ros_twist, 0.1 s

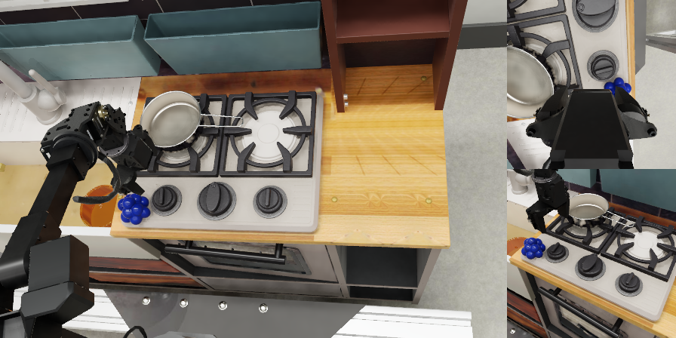R 277 87 76, 0 0 -100, -99 16 0, 53. Camera 3 -249 717, 38 23 -89, 9 -97 -22

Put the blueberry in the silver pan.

twist: {linear: {x: -0.082, y: 0.080, z: -0.043}, angular: {x: 0.03, y: -0.04, z: -0.14}}
gripper: {position: 0.054}
